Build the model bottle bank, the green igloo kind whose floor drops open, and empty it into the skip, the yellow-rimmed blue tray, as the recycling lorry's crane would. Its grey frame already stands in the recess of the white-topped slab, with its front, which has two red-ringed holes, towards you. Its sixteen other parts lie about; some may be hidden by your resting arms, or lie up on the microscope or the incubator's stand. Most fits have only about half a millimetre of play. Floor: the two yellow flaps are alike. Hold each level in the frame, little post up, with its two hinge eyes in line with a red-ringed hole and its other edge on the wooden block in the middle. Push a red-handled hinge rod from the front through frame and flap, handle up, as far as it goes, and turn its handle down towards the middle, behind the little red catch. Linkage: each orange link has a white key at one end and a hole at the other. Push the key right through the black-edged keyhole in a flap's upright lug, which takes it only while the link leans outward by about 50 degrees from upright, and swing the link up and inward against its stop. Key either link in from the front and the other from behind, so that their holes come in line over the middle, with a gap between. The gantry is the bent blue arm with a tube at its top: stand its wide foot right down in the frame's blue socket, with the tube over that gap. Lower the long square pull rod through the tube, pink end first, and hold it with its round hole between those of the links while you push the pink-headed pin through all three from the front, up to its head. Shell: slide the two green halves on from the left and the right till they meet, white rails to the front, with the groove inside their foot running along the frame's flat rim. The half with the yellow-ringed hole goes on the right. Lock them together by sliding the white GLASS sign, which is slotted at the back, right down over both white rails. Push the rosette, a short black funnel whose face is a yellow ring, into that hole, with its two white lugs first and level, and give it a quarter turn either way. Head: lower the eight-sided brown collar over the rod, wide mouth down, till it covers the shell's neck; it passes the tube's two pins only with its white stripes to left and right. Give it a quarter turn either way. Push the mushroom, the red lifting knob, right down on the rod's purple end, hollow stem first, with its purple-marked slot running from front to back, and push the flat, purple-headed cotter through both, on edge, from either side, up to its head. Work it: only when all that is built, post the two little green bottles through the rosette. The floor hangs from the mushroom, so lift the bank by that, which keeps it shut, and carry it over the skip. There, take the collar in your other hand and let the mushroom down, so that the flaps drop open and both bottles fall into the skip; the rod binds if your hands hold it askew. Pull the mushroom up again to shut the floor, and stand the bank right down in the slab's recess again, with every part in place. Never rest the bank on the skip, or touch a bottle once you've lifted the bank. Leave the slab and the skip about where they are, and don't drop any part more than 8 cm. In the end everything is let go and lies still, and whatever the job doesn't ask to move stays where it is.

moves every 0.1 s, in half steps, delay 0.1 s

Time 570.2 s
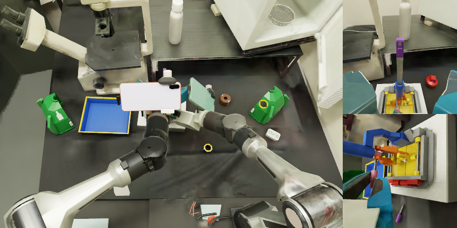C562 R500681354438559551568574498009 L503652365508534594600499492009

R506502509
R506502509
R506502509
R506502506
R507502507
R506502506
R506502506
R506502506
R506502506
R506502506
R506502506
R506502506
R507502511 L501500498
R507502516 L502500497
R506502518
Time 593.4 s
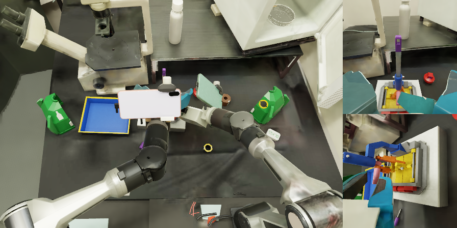C562 R506677356440558554569573498021 L503650359508533594600498492020

hold
R515494488509496494500
R530492474517490487500
R553488455534480476500
R566488442547472466500
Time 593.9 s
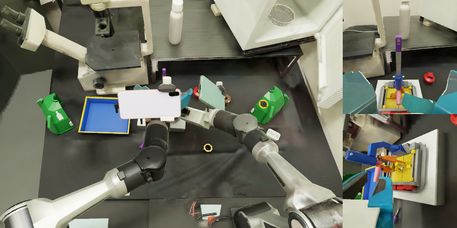C562 R509676354440557556571570504021 L503650359508533594600498492020

R578486438559468454505
R582484440566466447505
R583488450568468439500
R581494456567468433500
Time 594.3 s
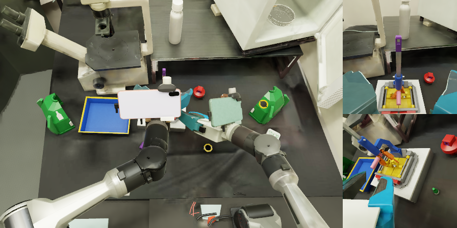C562 R522672345443552564582545535025 L503650359508533594600498492020

R581498468563472428500
R580502474559474426500
R581504482554476420500
R580506488549476417500
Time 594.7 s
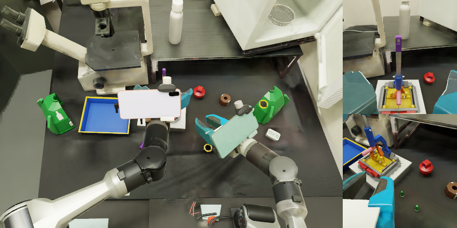C562 R535670339452547574583496556026 L503650359508533594600498492020

R583506495545478412500
R585506499541478410500
R586504501535478409500
R588502505532478407500
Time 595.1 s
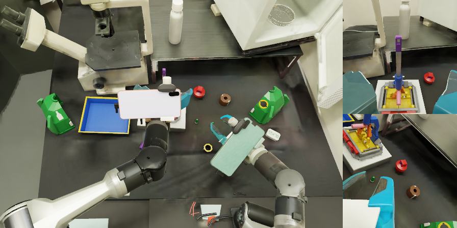C562 R549670338465547581562447558026 L503650359508533594600498492020

R589498508525478405500
R590494513522476403500
R593488517520474402500
R597484522519472401500
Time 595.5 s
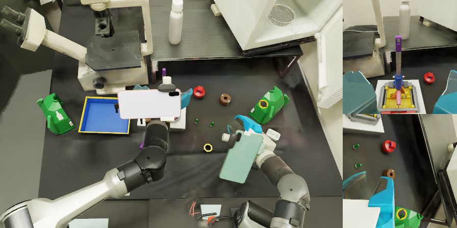C562 R562670338479549584519418553026 L503650359508533594600498492020

R594486527513470402500
R590490529506468403500
R591494535503466403500
R598494539501464402500
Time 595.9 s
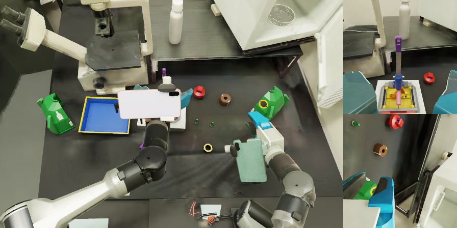C562 R575669341490552585467418546026 L503650359508533594600498492020

R598502544499462403500
R594508549498460405500
R591522551494458407500
R587532553490456409500
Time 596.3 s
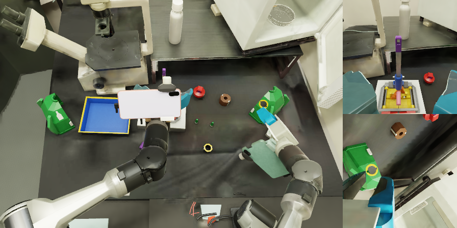C562 R589671347498557582422447534026 L503650359508533594600498492020

R578542548488458417500
R570548543487460426500
R555546534488468443500
R542536528489476456500
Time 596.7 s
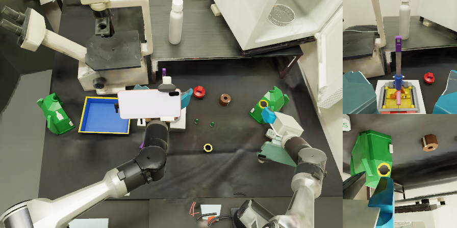C562 R599681354502563578402486514026 L503650359508533594600498492020

R529520518495488474500
R519508512498494485500
R511502509500498493500
R507502507
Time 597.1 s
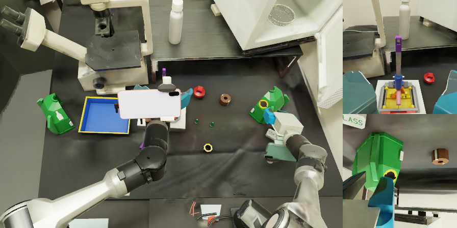C562 R603684356505565576400500507026 L503650359508533594600498492020

R507500507
R509500508
R509500508
R509500505
R509500505
R507500507
R507500507
R509500505
R509500505
R509500505
R507500507
R507500507
R509500505
R509500505
R509500505
R507500507
R507500507
R509500505
R509500505
R510500506
R507500507
R507500507
R507500507
R509500505
R509500505
R509500505
